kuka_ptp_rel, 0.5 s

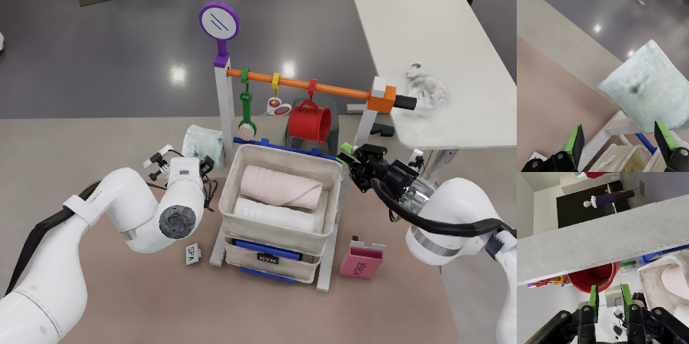R joints 39 -30 -22 -132 100 155 -13, 558 -222 464, 70 71 -5, -17 9 -98, 31. L joints -46 -13 18 -123 54 145 -109, 598 164 327, 77 7 -64, 48 -72 49, 82. Camera 3 -10 1233, 55 0 -84, -1 -100 0

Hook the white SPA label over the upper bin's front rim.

R: GRIP(31.1)
L: PTP_REL {A1 -1.61, A2 -0.08, A3 3.68, A4 -3.28, A5 -18.60, A6 -2.97, A7 1.53}
